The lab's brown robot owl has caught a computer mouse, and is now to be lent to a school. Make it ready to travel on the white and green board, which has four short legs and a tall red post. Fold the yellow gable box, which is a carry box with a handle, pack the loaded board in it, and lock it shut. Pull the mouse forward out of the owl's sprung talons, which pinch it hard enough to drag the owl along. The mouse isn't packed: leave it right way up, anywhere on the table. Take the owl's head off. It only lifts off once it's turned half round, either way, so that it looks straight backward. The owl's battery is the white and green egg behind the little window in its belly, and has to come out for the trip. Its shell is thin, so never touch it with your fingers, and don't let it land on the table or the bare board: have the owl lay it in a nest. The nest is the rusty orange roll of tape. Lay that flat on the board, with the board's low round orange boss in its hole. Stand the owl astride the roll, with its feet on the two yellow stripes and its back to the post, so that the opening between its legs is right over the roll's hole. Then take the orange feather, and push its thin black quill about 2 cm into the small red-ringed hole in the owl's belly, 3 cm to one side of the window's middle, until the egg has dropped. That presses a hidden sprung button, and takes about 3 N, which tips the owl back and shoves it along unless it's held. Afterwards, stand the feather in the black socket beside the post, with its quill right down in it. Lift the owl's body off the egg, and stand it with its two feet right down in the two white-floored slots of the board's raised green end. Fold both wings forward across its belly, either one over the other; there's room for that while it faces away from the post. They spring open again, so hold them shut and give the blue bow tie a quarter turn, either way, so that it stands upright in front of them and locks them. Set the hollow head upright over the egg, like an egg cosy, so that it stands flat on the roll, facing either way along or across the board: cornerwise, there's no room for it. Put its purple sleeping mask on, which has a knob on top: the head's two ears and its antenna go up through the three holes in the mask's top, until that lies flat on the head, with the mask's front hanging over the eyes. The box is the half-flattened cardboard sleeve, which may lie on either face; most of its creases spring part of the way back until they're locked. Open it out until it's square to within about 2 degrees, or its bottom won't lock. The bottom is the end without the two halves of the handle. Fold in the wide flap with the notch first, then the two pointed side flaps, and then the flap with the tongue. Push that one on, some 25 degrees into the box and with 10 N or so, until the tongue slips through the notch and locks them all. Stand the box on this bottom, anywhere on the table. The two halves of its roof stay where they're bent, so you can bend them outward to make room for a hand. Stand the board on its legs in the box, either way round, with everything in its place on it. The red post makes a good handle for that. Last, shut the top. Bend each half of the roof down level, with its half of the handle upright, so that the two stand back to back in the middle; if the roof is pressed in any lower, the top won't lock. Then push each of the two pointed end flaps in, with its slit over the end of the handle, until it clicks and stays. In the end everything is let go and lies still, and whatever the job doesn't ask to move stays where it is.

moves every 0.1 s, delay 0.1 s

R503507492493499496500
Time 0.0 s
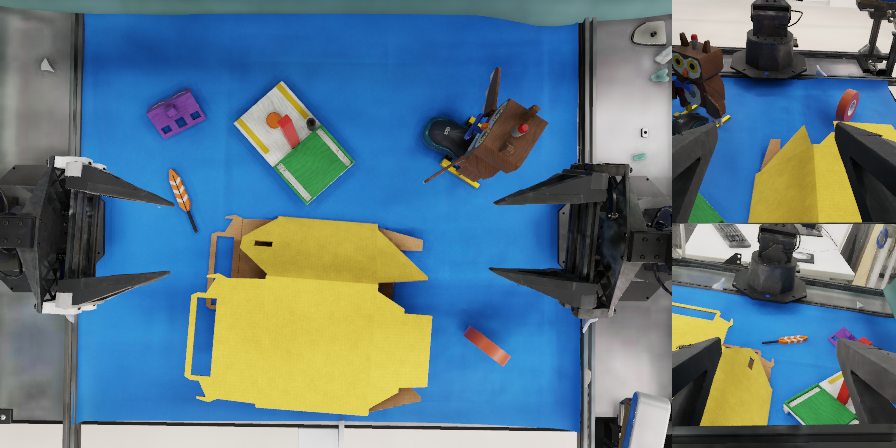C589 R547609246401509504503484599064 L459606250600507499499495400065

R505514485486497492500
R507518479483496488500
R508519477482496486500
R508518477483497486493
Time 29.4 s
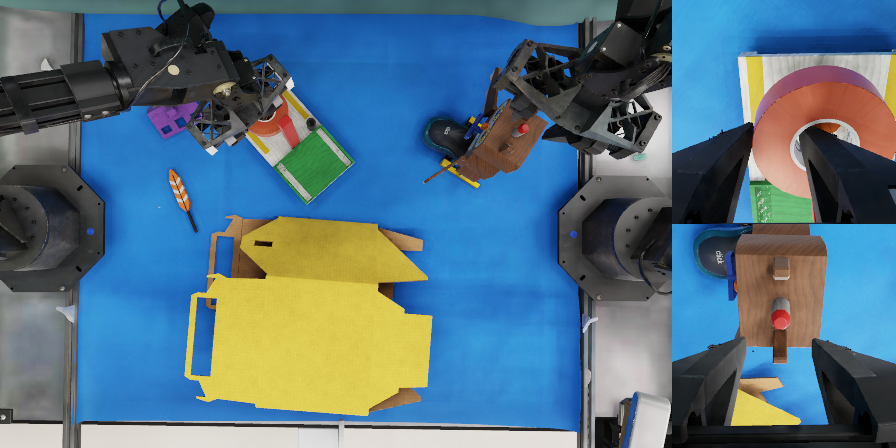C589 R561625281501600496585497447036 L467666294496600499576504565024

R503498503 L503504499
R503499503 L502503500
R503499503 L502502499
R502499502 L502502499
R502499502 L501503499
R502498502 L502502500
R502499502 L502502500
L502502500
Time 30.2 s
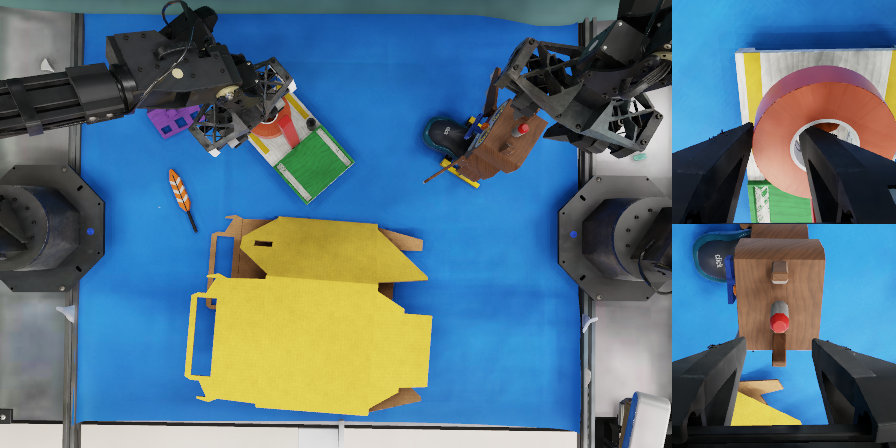C589 R561625282502600496584497447036 L468666293496600499576504565024

L502503499
L502502500
L502501500
hold
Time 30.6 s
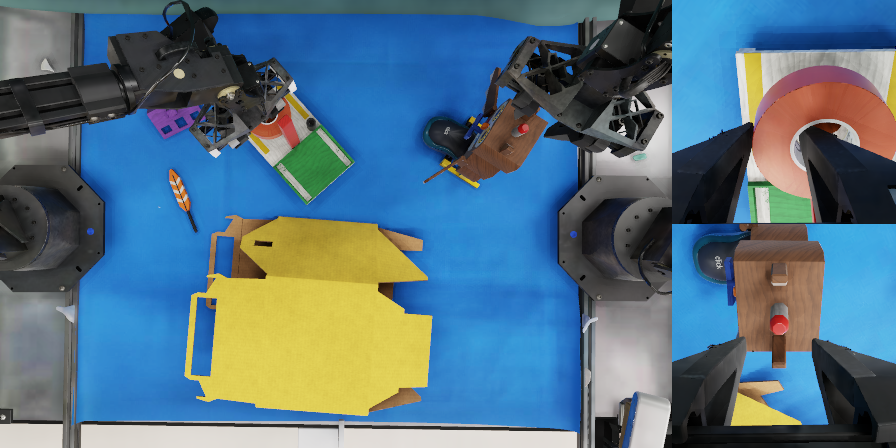C589 R561625282502600496584497446036 L468667293496600498576504565024

L502501500
L502501500
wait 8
R499509499
R498517498500501500500
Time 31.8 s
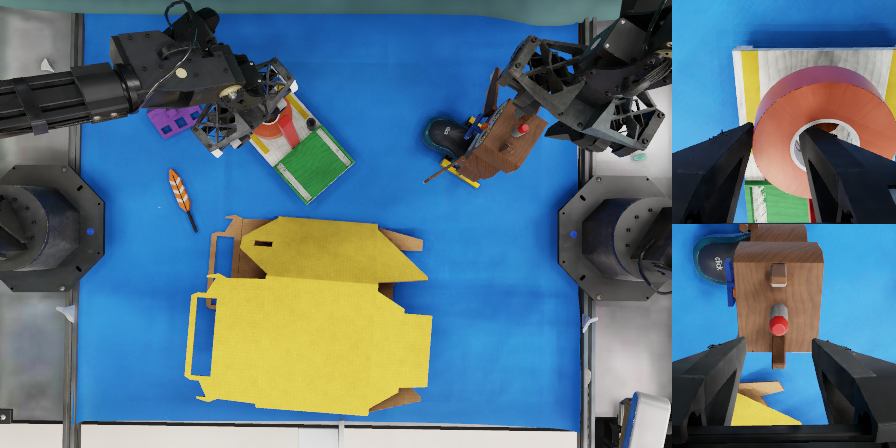C589 R561625282502600496584497446036 L468667293496600498575504566024

R498516498
R498516497
R499517497
R499514497
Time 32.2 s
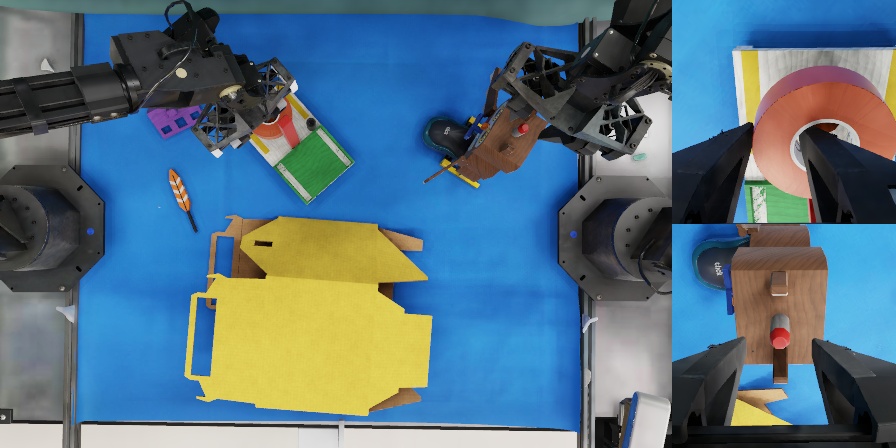C589 R561629282501600497583498445036 L468667293496600498575504566024

R499513497
R499513497
R498513497
R498513497
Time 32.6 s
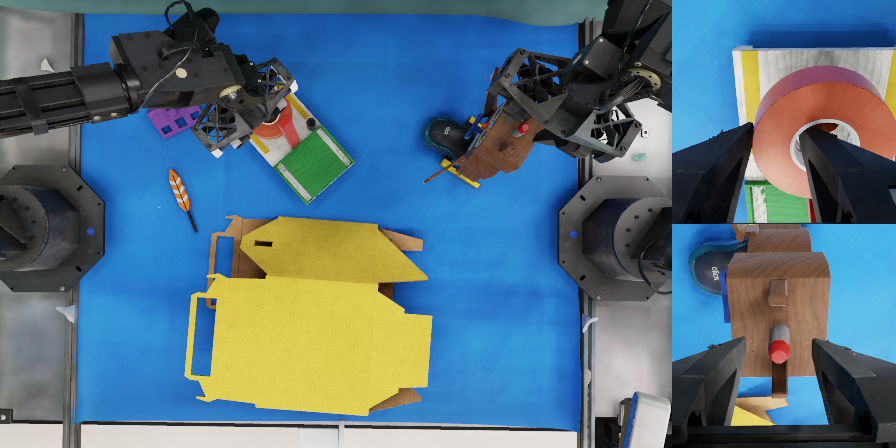C589 R561632282501600497583498445036 L468667293496600498575504566024

R498513497
R499513497
R499510496
R499507497
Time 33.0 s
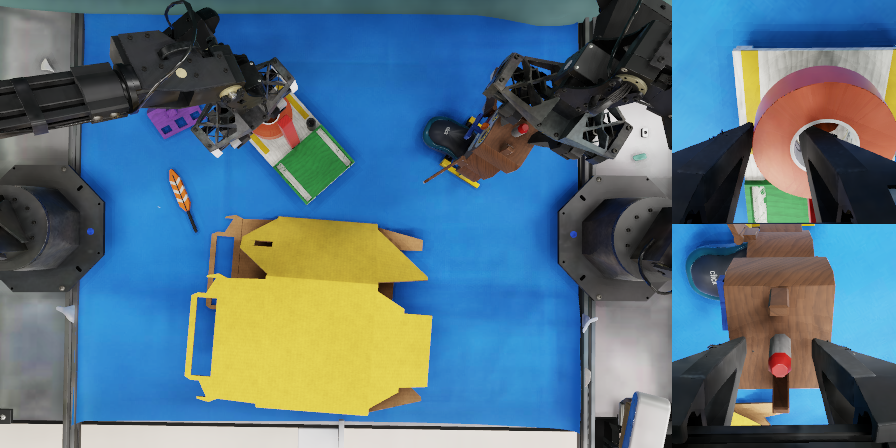C589 R561635283501600497583498445036 L468667293496600498575504566024

R499505497
R499505497
R499504496
R499504497
R499504497
R499504496
R499504497
R499504496
R498504497
R499504497
R499504497
R499504497
R498505495 L502503499
R498507493 L505505498
R498506493 L504508498
R498505495 L504509498
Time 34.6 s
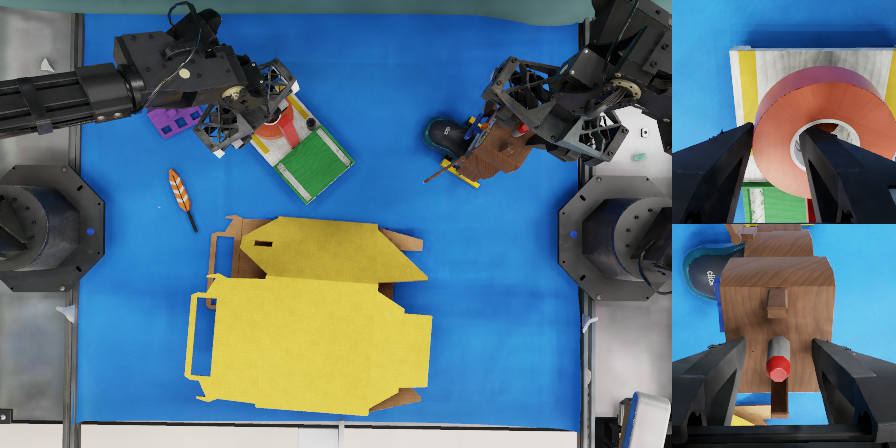C589 R561637282501600497583498444036 L469668293496600498575504566024

R499502498 L502510499
R500501500 L500509499
R500500500 L500507499
L498508498
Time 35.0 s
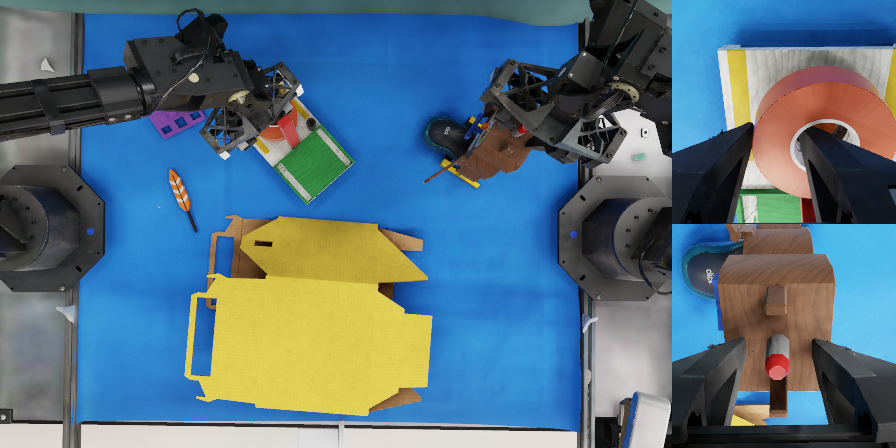C589 R561637282501600497583498445036 L470671293497600498575504566024

L498510498
L497510498
L496508498
L495506497
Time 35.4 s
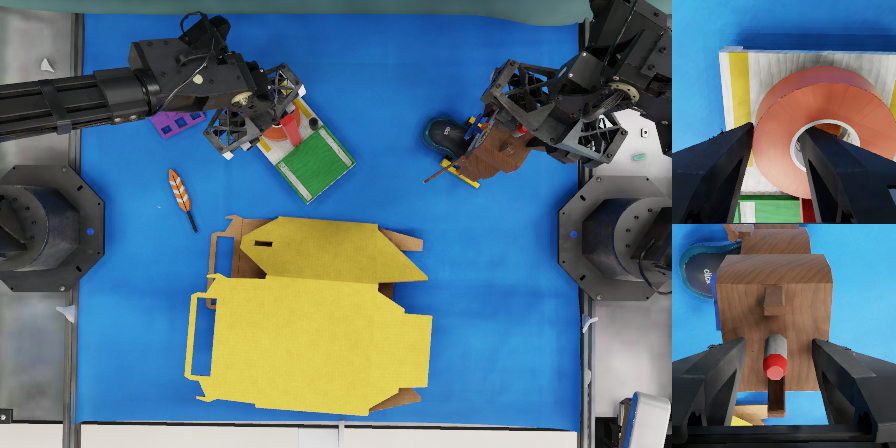C589 R561637281501600497583497445036 L471672293498600499575503566024

L495505497
L495505497
L495505497
L495505497
L495505497
L496505497
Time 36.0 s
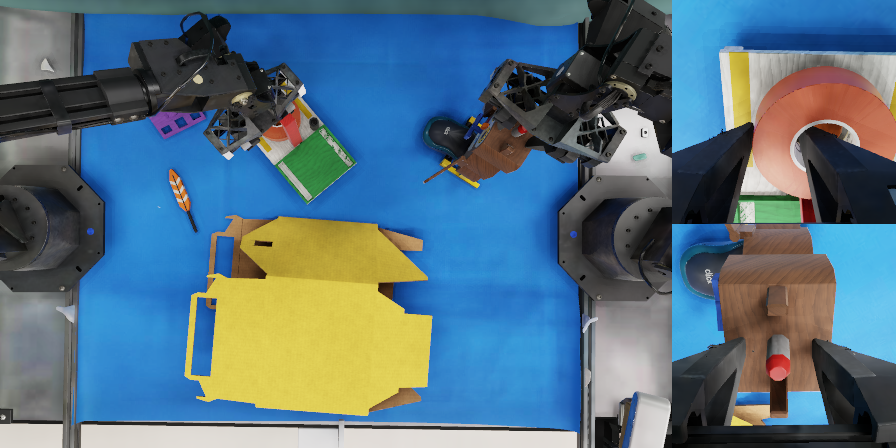C589 R561637282502600497583497445036 L471672293498600499575503566024

L496504497
L497504497
L497503498
L497504497
L497504497
L497503497
L497503497
L497504497
L497504497
L497504497
L497504497
L496504498499500501514
L497503498499500501513
L497503497499500501511
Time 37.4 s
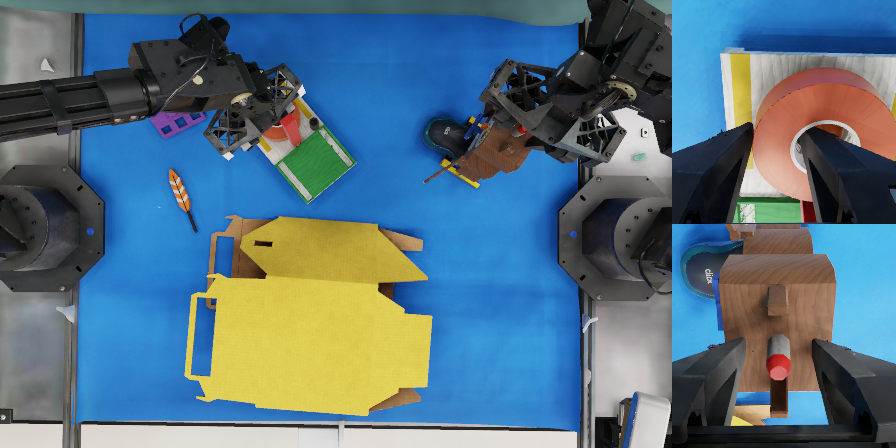C589 R561637282502600497583497445036 L471673293497600498575503566029

L498502499
L498502499
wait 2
L499487499
L499472500
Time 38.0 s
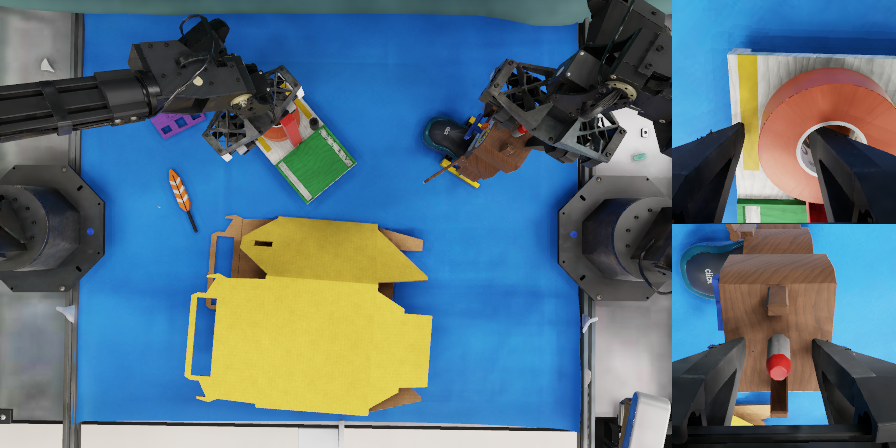C589 R561637282501600497583497445036 L470673293497600498575504566035

L500456499500506496500
L504444501502511490500
L505445501503516487505
L504450501503517486505
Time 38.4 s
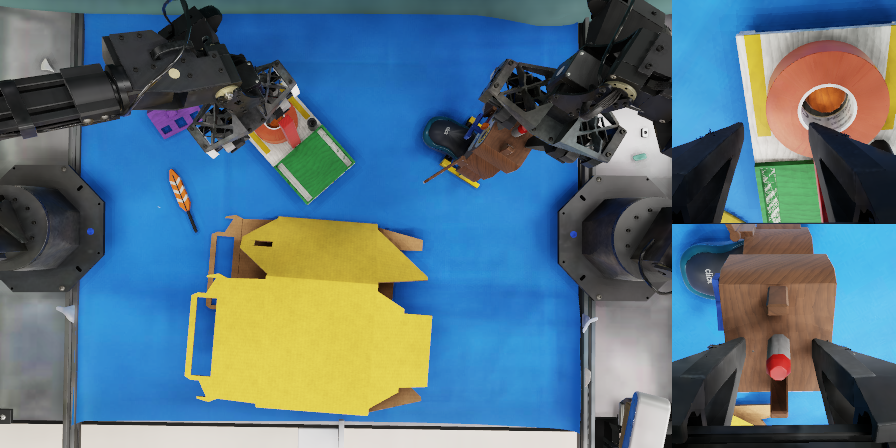C589 R561637282501600497583497445036 L469662292500600498581502559036

L502455502503518487505
L501459502503518487500
L501464500504518488500
L502466500504518488500
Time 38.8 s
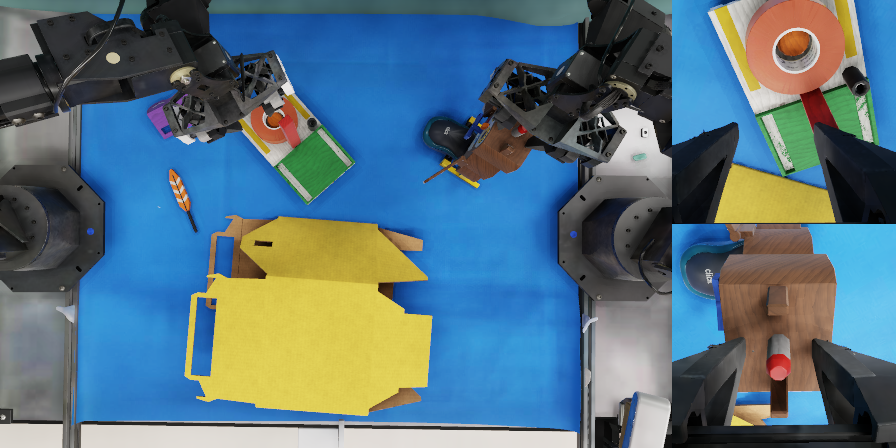C589 R561637282501600497583497445036 L471649292513599498592488537041

L504469500505519489505
L505471501505519489505
L507474500506519490506
L509474501506519490500
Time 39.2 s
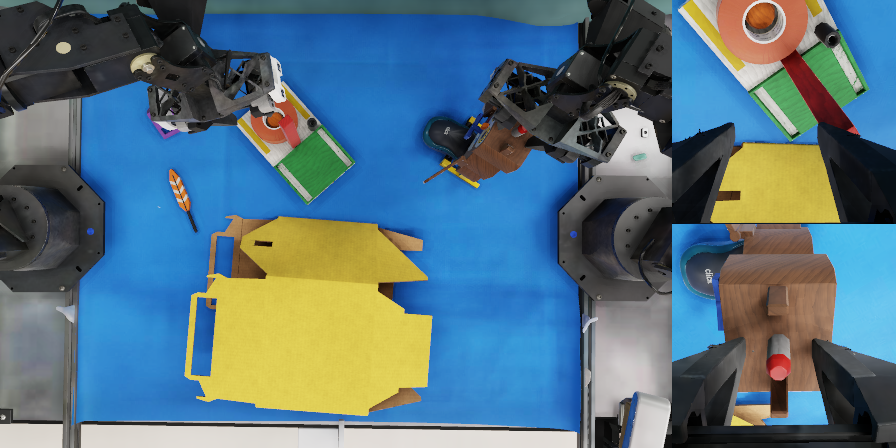C589 R561637282501600497583497445036 L472640291524597498596477513046

L512475502506519490500
L515476503507520489500
L517477504507519489505
L519477505507519489505
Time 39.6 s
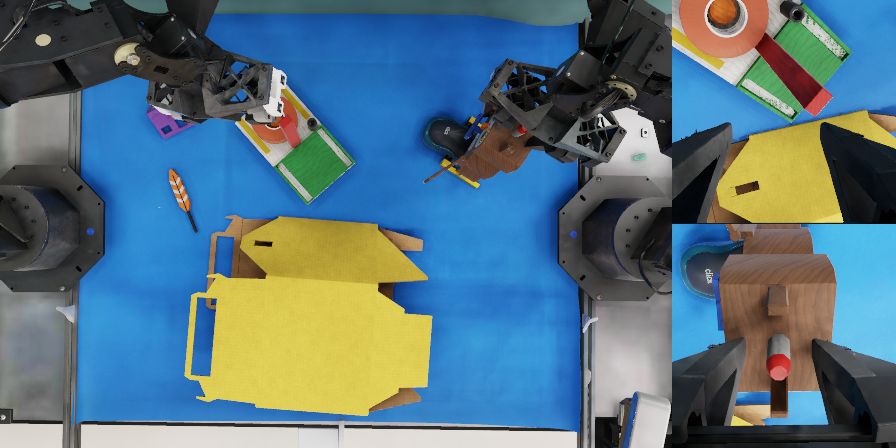C589 R561637282501600497583497445036 L476636290531595496594469487049

L521479505508520490505
L522484506508520491500
L525487506508520491500
L526489507507519491500
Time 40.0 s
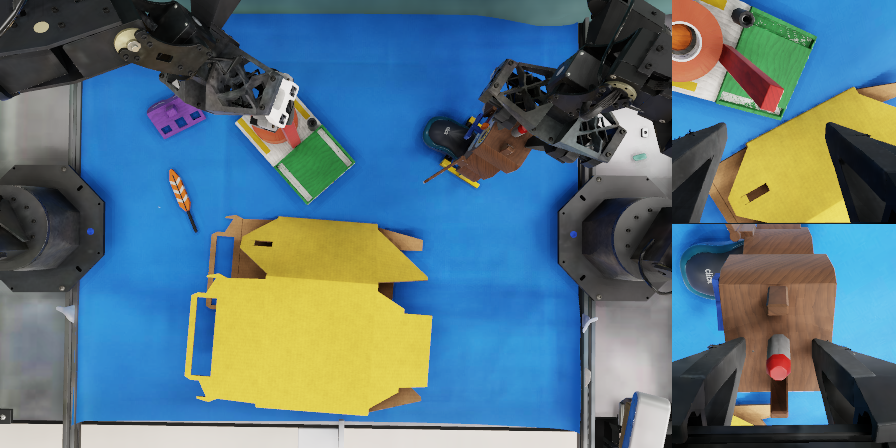C589 R561637282501600497583497445036 L483632291538592494584463460054

L526490507507518492505
L525490507506516492505
L522490507505512493500
L519491506505509493500
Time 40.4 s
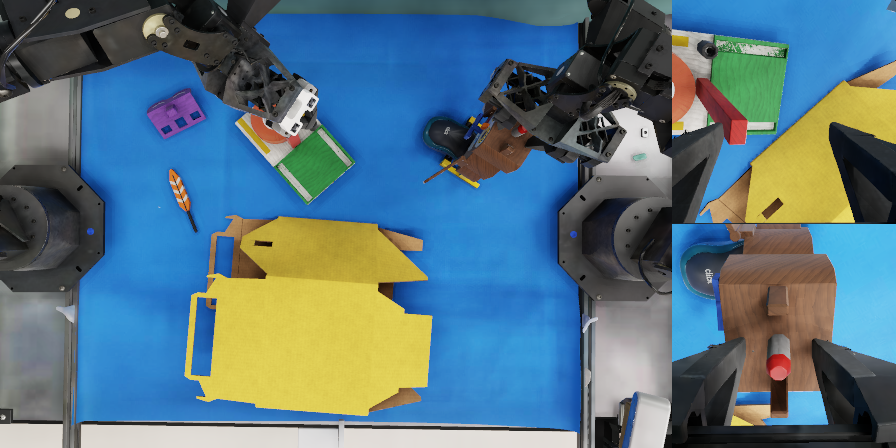C589 R561637282501600497583497445036 L491632291542590490570461440058

L516491506505508494500
L515490505504507494500
L514490504503507495500
L514490504503506495500
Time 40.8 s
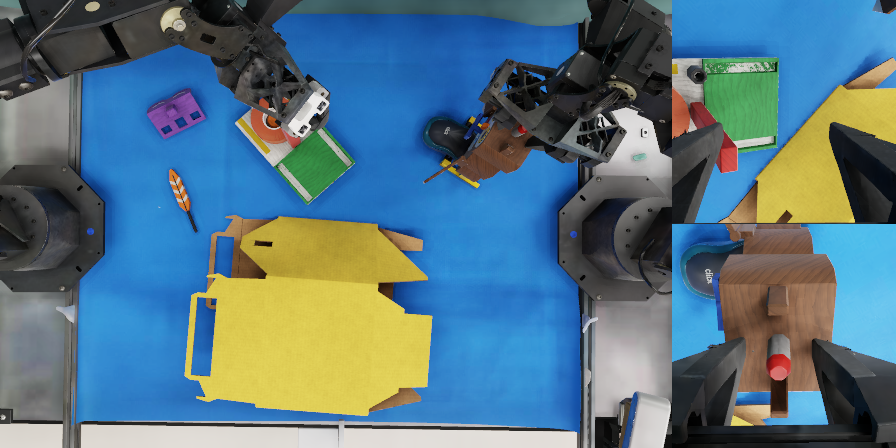C589 R561637282501600497583497445036 L495632292544589489563461432058

L514490504503506495500
L511490504503505495500
L508491503502503496500
L506490503502501496500
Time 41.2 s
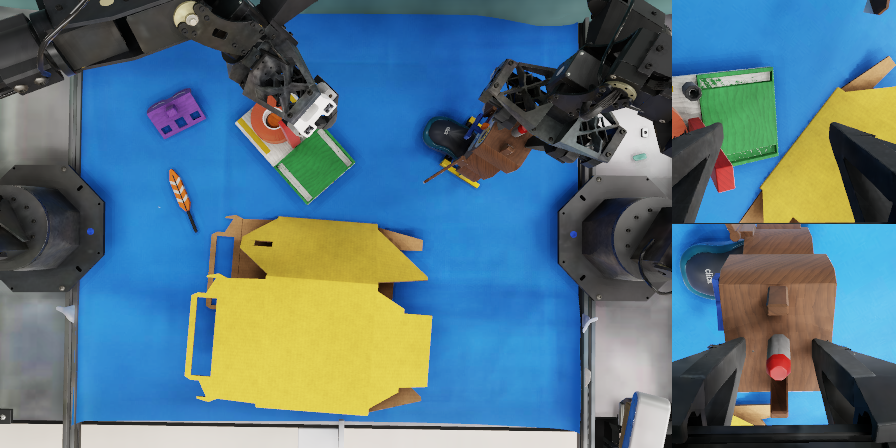C589 R561637282501600497583497445036 L497632292545589488557461428058

L506490503502500496500
L505490503502500497500
L505489502501500497500
L504490502501500497500
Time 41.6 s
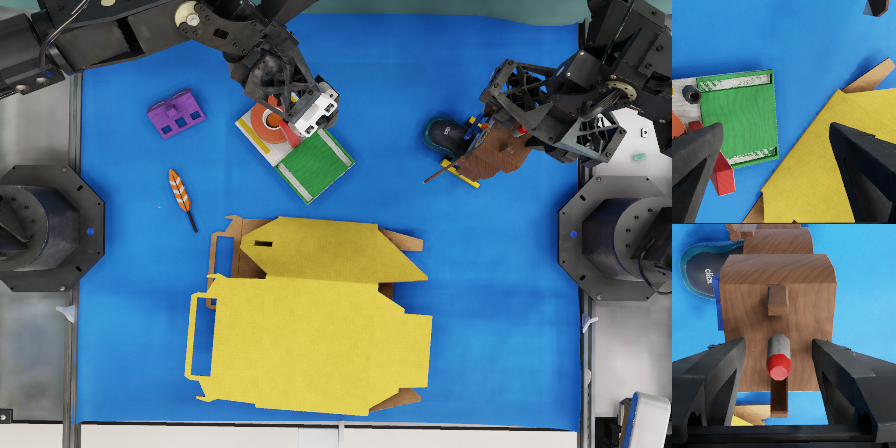C589 R561637282501600497583497445036 L498632293545589489557462428058

L505490502501500497500
L505490503501500497500
L505490503501500497500
L505490503501500497500
L505490502501500497500
L505489502501500497500
L505489503501500497500
L504491502501500496500
L503494501501500496500
L503495501501500497500
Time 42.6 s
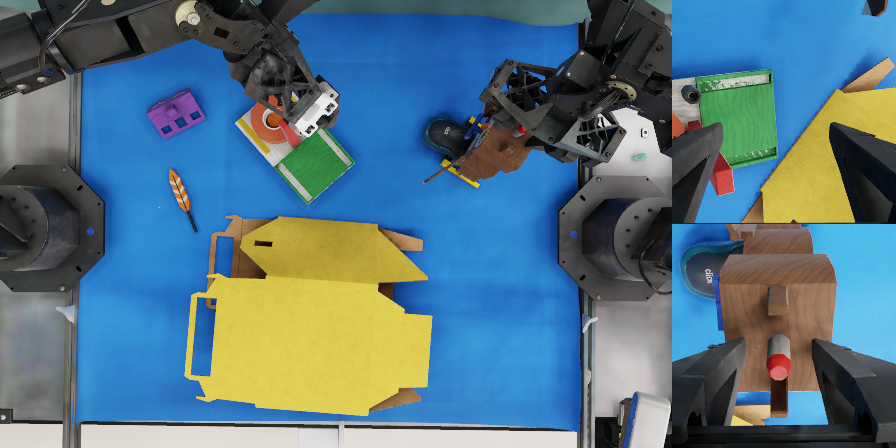C589 R561637282501600497583497445036 L498632293545588488557461428058

L502493501
L502492501
L502492501
L502492501
L502492501
L502492501
L502492502
L502492501
L502493502
L502492501
L502492502
L502492501
L502492501
L501493501
L501492502
L502492501
L502492502501500497500
L502492501
L502492502
L502491501501501497500
L502492501
L502492501
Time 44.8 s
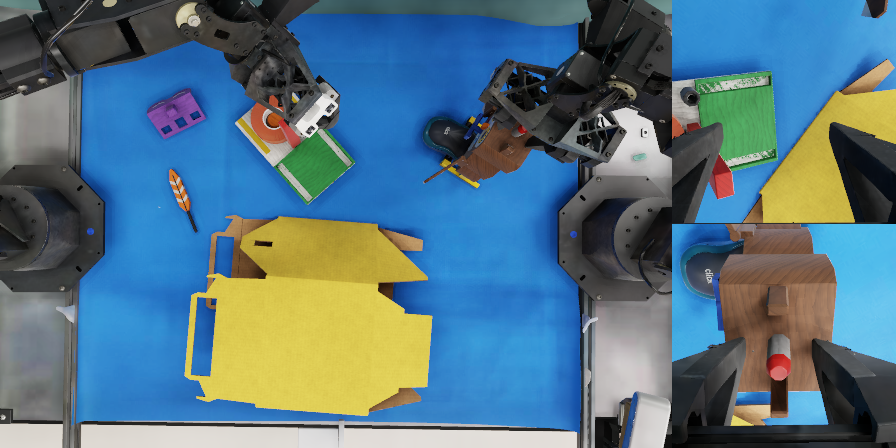C589 R561637282501600497583497445036 L498632293546588488557461428058

L502492501
L502492502
L502492501
L502492502
L502492500
L502492501
L502492502
L502492501
L502492502
L502492501
L513492503504507495505
L525491505507514493505
L534493507509519491500
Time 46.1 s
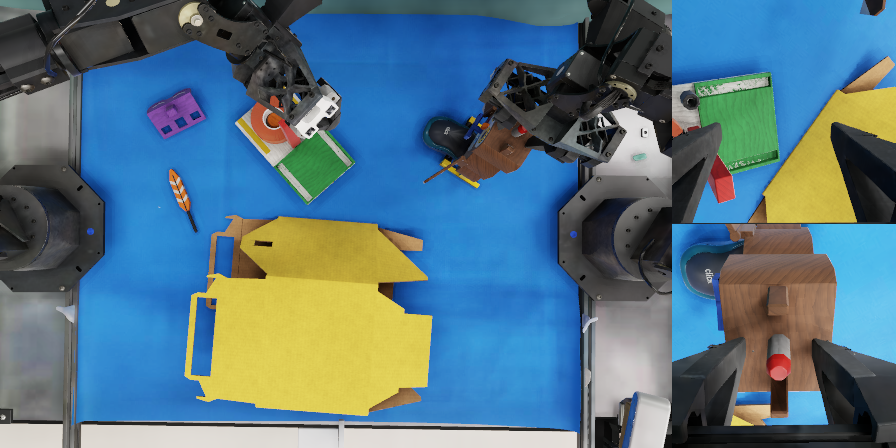C589 R561637282501600497583497445036 L500633293546588488553462424061

L536494507509520490500
L536497506509519489500
L536498506509519489500
L537501506510519489500
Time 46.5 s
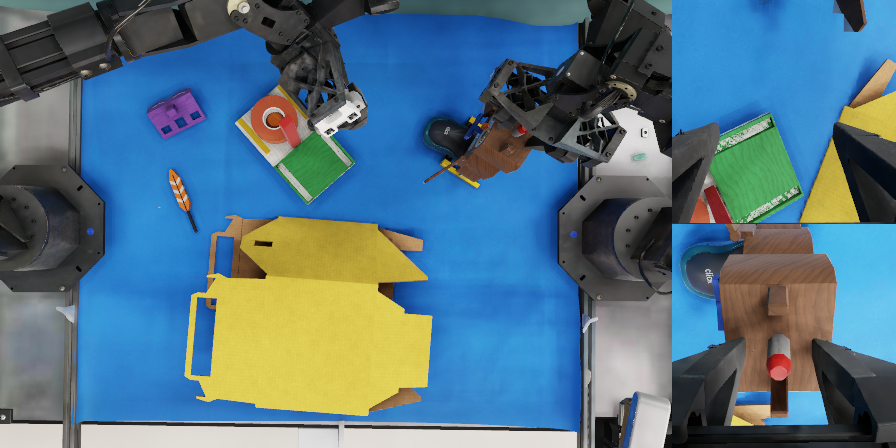C589 R561637282501600497583497445036 L511635294550585484529467410063

L538501507510519489500
L538504506510519488500
L536506507509518488500
L535509506509518488500
